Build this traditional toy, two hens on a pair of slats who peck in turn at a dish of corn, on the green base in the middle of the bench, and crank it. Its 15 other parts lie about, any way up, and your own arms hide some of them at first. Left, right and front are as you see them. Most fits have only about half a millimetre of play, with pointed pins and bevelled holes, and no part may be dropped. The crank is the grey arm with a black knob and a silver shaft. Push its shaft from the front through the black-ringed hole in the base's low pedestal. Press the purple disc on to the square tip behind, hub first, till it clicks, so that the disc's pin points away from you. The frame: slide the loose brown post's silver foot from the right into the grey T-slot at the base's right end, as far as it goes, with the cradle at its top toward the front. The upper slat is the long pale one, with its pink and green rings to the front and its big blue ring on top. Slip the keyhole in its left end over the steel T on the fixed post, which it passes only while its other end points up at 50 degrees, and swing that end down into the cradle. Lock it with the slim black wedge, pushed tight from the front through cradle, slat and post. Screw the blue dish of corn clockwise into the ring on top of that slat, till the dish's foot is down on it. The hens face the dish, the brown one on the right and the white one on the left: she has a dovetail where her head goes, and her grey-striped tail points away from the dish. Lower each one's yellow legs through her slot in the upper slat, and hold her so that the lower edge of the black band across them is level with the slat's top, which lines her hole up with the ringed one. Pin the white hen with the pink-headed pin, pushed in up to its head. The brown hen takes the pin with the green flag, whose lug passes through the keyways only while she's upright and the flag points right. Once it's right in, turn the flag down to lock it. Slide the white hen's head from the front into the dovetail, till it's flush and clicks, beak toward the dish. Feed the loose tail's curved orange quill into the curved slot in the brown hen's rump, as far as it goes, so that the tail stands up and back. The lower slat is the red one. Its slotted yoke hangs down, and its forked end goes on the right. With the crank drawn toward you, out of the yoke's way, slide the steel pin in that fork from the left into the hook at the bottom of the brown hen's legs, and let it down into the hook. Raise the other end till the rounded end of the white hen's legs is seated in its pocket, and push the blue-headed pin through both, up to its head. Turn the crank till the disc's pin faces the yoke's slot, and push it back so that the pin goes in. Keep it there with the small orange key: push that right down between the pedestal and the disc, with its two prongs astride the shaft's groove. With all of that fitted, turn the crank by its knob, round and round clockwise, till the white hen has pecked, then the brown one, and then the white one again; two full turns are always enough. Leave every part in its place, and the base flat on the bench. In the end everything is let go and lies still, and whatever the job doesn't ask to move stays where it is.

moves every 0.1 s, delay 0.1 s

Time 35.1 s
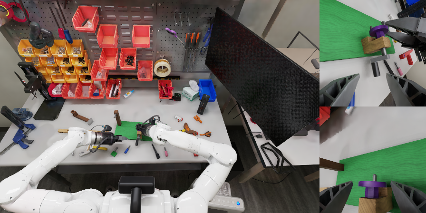C552 R476743390457572554584554496057e581690321 L454742369579557523561426471039e366682281

L478489505505515512500
L479489506505514512500
L479490506504514511500
L479491507504515511500
L478492509504514512500
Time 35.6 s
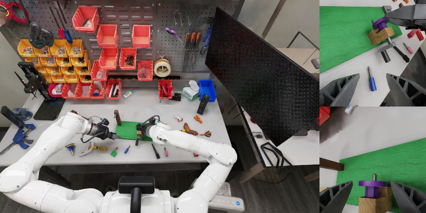C552 R476743390457572554584554496057e581690321 L443739370570571507564443449039e369674290

L479492509504514512500
L478494509504515512500e520468520
L477495510504515512500e523467520
L474496511504514513500
L475496512504513512500
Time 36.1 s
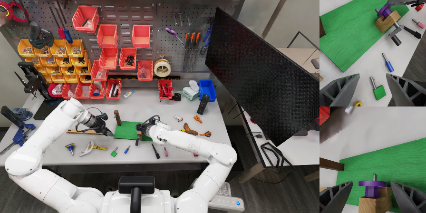C552 R476743390457572554584554496057e581690321 L432736374553584496557461428039e378661301

L477496512504514512500
L477496512504514512500e524482518
L477497512503514512500e525483517
L475496512503514513500
L476496512504515513500
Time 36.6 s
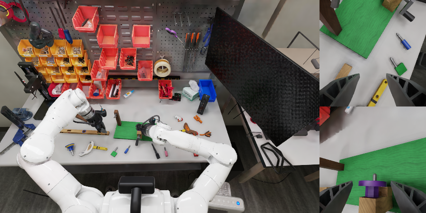C552 R476743390457572554584554496057e581690321 L420734380532594491542477412039e389653309

L477497511503515512500
L477498512503514512500
L477498512504514512500
L477500513503515512500e517492507
L476501515503515512500e518492508
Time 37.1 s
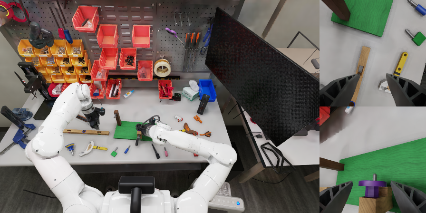C552 R476743390457572554584554496057e581690321 L408733386509599492519491402039e397650314

L473504517504514512500
L471508518504514512500
L472511519503514512500
L473513520503514511500
L483509513502508507500
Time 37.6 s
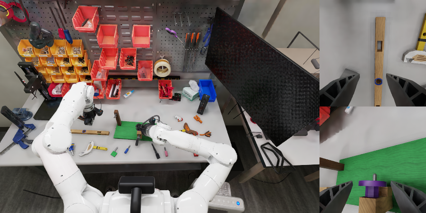C552 R476743390457572554584554496057e581690321 L394736396486599500494499400039e403649318

L483511513502507507500e510501507
L478513519502511509500e511504509
L478513514501509508500
L479515515502508507500
L479516519502509508500
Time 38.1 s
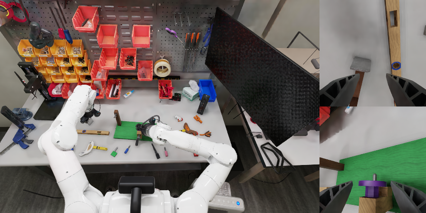C552 R476743390457572554584554496057e581690321 L384741405474596508477502403039e406652322

L479517517501509508500
L488511510501505505500
L489509507501504503500
L489509510501505504500
L489510509501504504500
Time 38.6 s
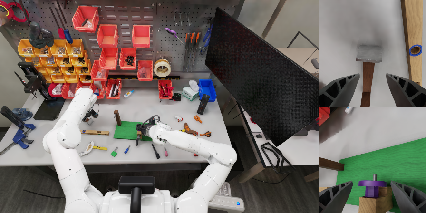C552 R476743390457572554584554496057e581690321 L377747412466593515465502406039e407656325

L492508507500504503500
L493506505500503503500
L494505505501502502500
L495505504501502502500
L494504503500502502500
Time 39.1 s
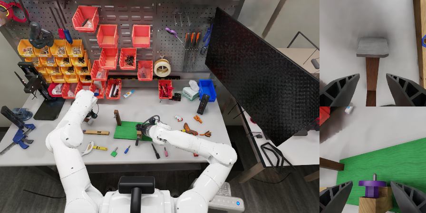C552 R476743390457572554584554496057e581690321 L373750416463591518460502409039e408659327

L494505503500502502500
L495504504
L498503502
hold
hold
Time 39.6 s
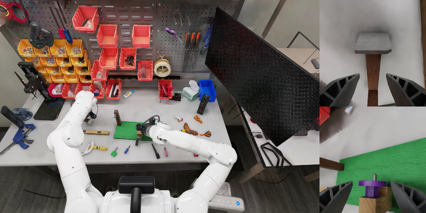C552 R476743390457572554584554496057e581690321 L371752417461590519458501409039e408660327

hold
L500508500
L501514500500501501500
L500516499
L501512498
L500510499
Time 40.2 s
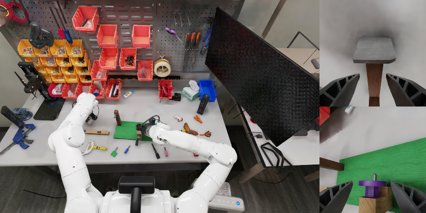C552 R476743390457572554584554496057e581690321 L371756418461590520457501410039e408662328

L500509499
L499509500
L499508500
L499508500
L499506500
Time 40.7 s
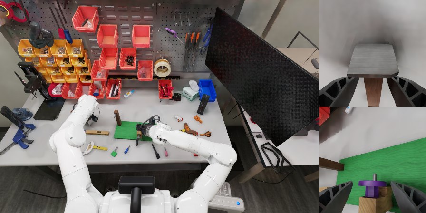C552 R476743390457572554584554496057e581690321 L371760417461590520457501410039e408664329

L499503500500500500462
L500501500500500500462
L500500500500500500476
L500500500500500500479
L500500500500500500479
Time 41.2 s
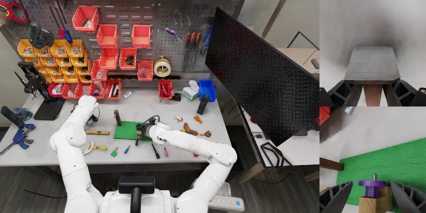C552 R476743390457572554584554496057e581690321 L371762417461590520457501410022e408664329

L500500500500500500479
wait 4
R507489494501501500500 L500487499
R514478489 L501473499
R521467508509502498477 L511460496503506502490
R525464528516503495477 L521457491506512504490
R527462536519504494487 L530458485507516505490
R527461536518504494500 L532460483507516505490
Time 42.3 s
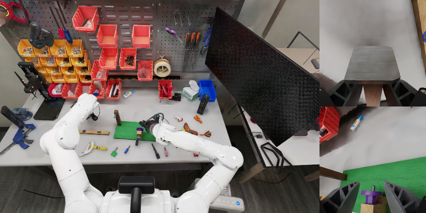C552 R484730394462565565586550500035e586686317 L376747415460587529447503415022e406651321

R527459534518504493500 L533462482507517505490e489465458
R528457532519504493500e506499494 L532462483507517505490e488471457
R527455528519503493500e507501493 L535464484507517504490
R526454525518502492500 L535464485508517505490
R524452521518502491500 L532468484508517505490
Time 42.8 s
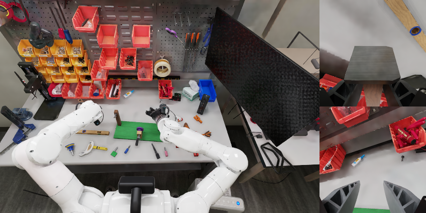C552 R497709410473545585592538510035e588684314 L392728408464578551423506436022e402635301

R524449520518502492500 L532470484507517505490
R521456514516501492500 L527475487506514504490
R519463511513501493500 L523479490506512504490
R516467508512501493500 L520483491506511504490
R513464507512501493500e503501497 L521484490505511503490
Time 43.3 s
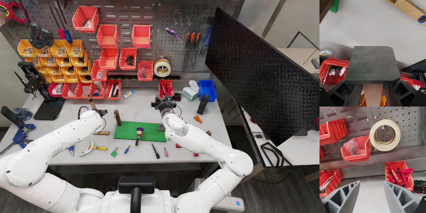C552 R507688417479523595596521516035e591681310 L406715402473568568409505459022e400628285

R510463505512500492500e502502497 L521485491505511503490
R507466505511499493500 L520486492505511503490
R503466503511498493500 L520487492505511504490e491502482
R499462500512497492500 L521487492506512504490
R497465499511497493500 L521489492505511503490
